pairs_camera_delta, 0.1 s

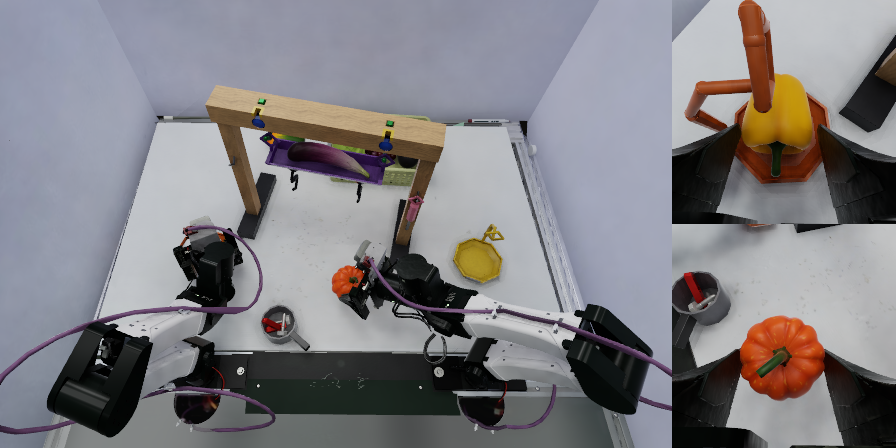R 34 131 902, -83 -18 53, 46 -75 47, 81. L -312 63 990, -42 -56 71, 90 -34 26, 80. Camera 944, 1 -51 -86

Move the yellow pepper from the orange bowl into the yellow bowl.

R: position x=+0 y=+0 z=+0 grip=-41 | L: position x=+0 y=-2 z=+4 rotation rx=+0.9 ry=+0.4 rz=+0.4 grip=-1
